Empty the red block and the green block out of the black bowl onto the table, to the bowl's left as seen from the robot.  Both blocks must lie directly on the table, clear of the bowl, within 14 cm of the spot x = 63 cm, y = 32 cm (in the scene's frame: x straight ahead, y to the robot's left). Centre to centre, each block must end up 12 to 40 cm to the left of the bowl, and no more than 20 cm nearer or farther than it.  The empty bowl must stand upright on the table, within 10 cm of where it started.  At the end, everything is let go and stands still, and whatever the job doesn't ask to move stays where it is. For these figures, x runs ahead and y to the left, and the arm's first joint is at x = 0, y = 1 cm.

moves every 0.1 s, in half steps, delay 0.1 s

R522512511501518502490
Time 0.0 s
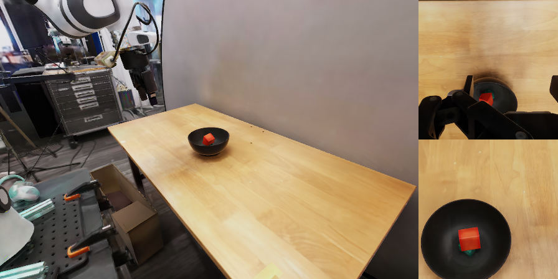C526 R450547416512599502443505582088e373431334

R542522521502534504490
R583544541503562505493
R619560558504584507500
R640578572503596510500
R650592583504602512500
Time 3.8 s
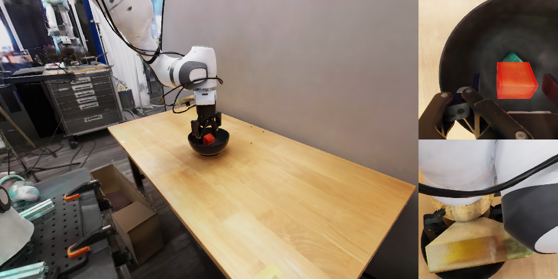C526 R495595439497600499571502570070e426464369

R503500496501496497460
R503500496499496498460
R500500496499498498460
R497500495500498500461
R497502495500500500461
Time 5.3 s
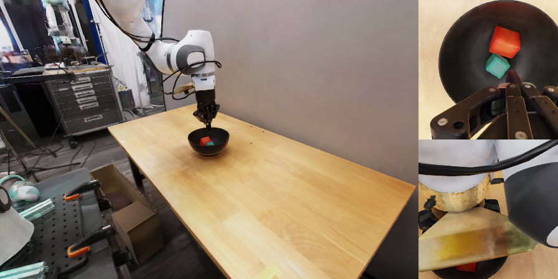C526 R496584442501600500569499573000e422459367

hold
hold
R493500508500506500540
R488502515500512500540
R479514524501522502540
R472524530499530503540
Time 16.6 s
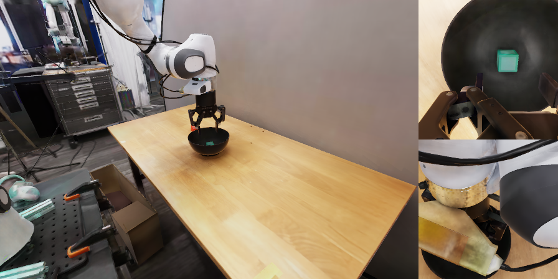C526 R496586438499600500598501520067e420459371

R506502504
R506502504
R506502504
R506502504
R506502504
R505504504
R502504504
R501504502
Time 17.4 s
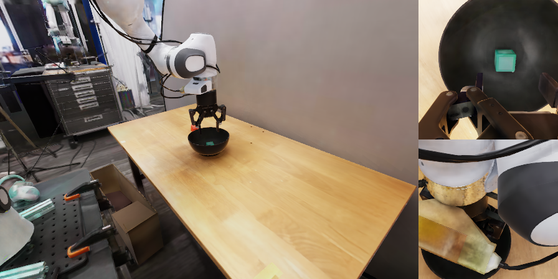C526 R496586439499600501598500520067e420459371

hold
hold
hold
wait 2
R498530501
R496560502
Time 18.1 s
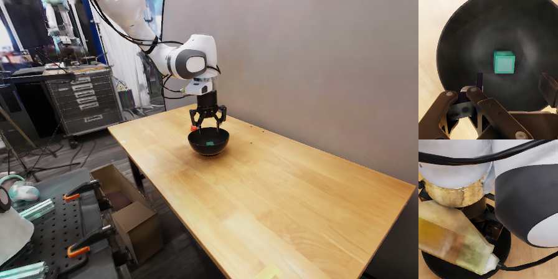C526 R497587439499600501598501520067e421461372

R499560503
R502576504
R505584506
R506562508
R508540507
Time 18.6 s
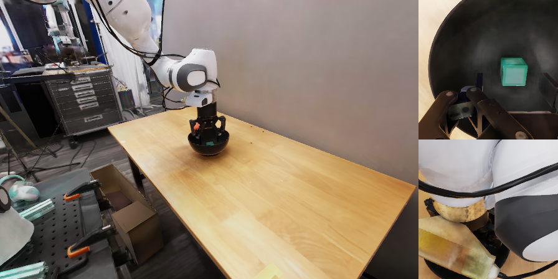C526 R495600438498600500598502520067e423465374

R508516507
R508500507
R505494506503500496460
R505496504501500497460
R501498502501500497460
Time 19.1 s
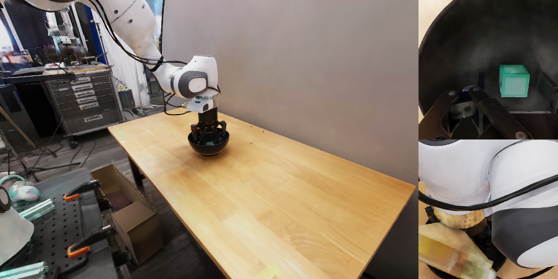C526 R496602439498600500598501520055e425468375

R500498500500500500460
R499500498500500500460
R497500499500500500463
R499500498500500500471
R499500498500500500471
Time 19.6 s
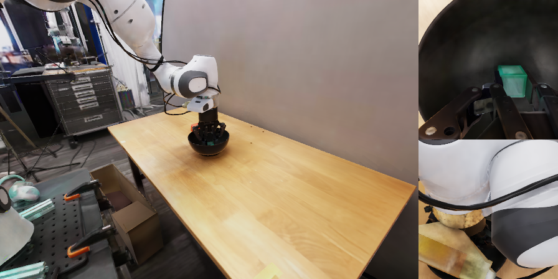C526 R497602439499600500598501520029e425468375

R497482499500500500471
R497464499
R494428501
R490396503
R481384503
R471384504
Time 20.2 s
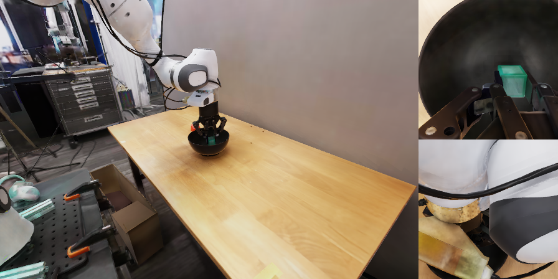C526 R498595441500600502598499520029e423465374

R470418498
R470454490
R476484483495502503490
R479498481495504503490
R484500481495504503490
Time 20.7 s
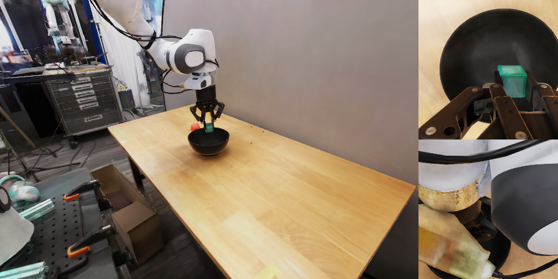C526 R496583443500600503598499522029e419459371

R486496485495504503490
R489492488
R493490490
R496490493
R497494495
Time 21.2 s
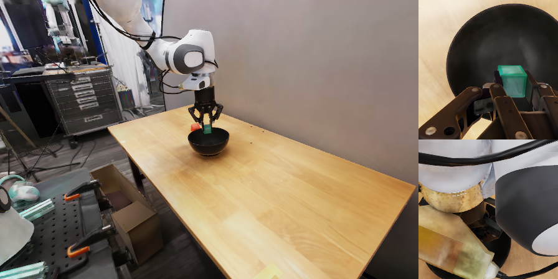C526 R494583442498600501598501520029e418459371

hold
hold
R502504499
R503502501
R504502503
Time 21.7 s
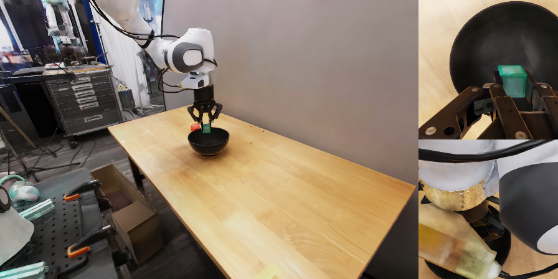C526 R494582441498600500598501520029e418458371

R504502503
R504502503
R504502503
R505502502
R505502502
R505502502
R505502502
R504502503
R504502503
R504502503
R486498521
R467494541
R434494574
R408494601
R390502614
R384510620
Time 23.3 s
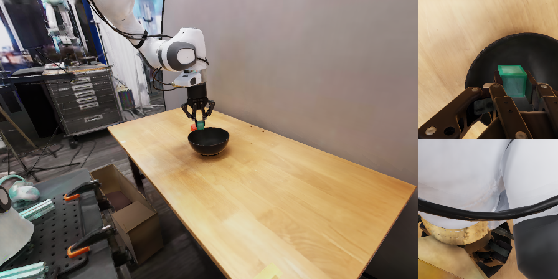C526 R485581451499600500598501520029e414458374

R389530617
R398548613
R418576595
R435596580
R464604557
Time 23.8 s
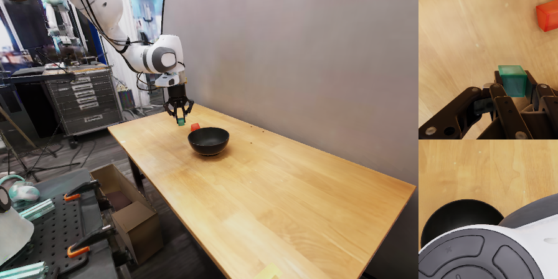C526 R461589473499600499598501521029e408464384

R485604541
R503584528
R508564521
R509536518
R509516518
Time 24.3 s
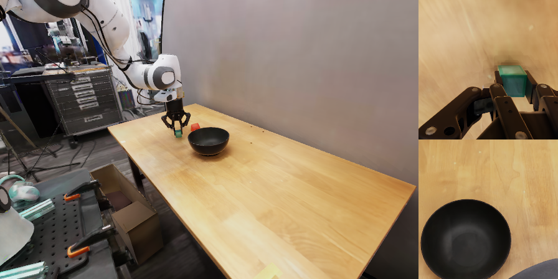C526 R459604476499600498598502521029e409473390

R507508514
R506508512
R505508511
R505506509
R504506507
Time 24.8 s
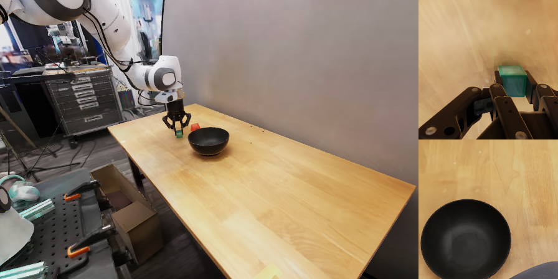C526 R459604477499600499598501521029e410474391

R501506506
R500506504
R499506503
R498506501500500500538
R498504501500500500538
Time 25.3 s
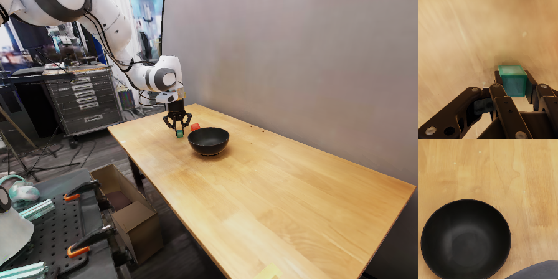C526 R460604478499600500598501520029e410474391

R496502502500498500538
R498496501500498500529
R500466500500500500521
R502440499500500500512
R497402495
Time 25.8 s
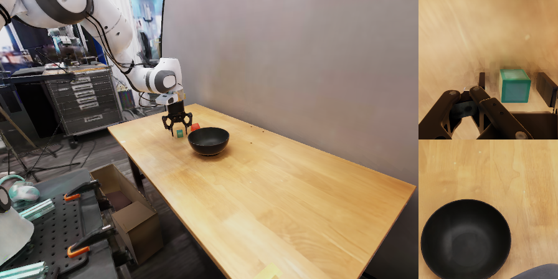C526 R460605478499600501598501520065e410475391

R489370488
R479364477
R472370467
R469408462495500503500
R470444459495500503500
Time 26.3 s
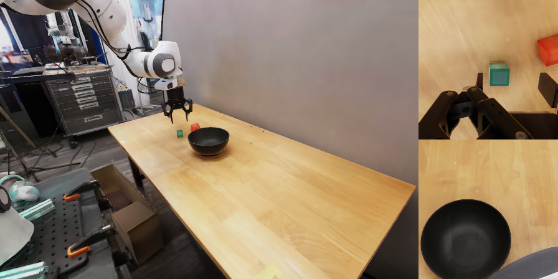C526 R461589481500600503598499520067e408468388

R473470460493500504500
R476482463492500502500
R479482468492500502500
R481478472494500501500
R483476475
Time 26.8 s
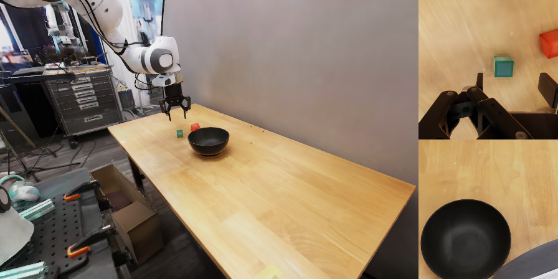C526 R459586479499600502598500520067e407465386

R488478481
R493484486
R500494491
R504502495
R507508501
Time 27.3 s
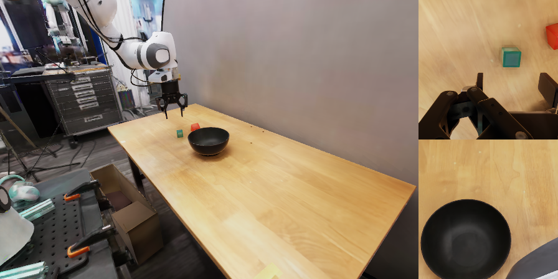C526 R457582476499600500598501520067e405461384

R506508504
R504506507
R505506509
R503506510
R505506509
R505506509
R505504509
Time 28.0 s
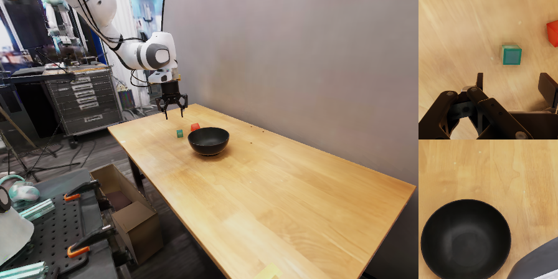C526 R457583475499600500598501520067e405461384

R505504509
R505502509
R504500507
R503500505
hold
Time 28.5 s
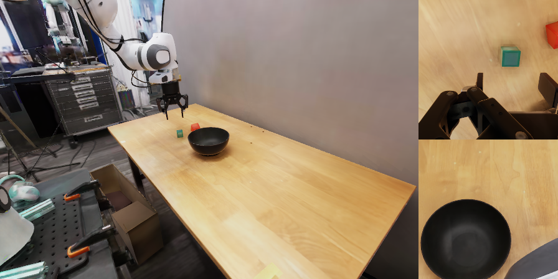C526 R457583476499600500598501520067e405462384

hold
hold
hold
hold
hold
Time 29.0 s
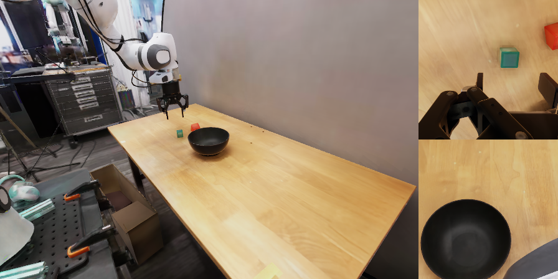C526 R457583477500600500598500520067e405462384

hold
hold
hold
hold
hold
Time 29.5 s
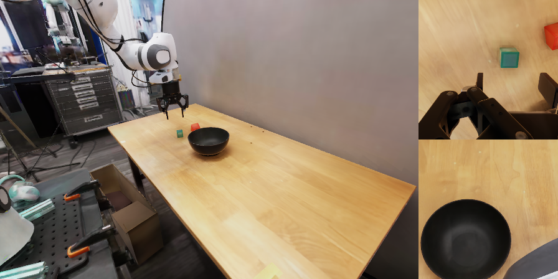C526 R457583477500600500598500520067e405462384

hold
hold
hold
hold
hold
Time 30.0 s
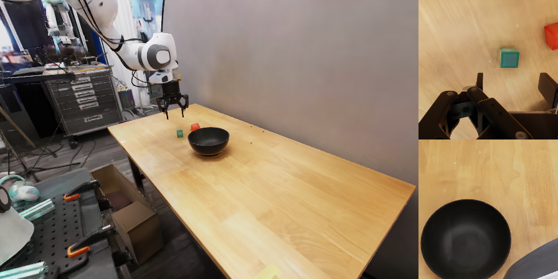C526 R457583477500600500598500520067e405462384

done
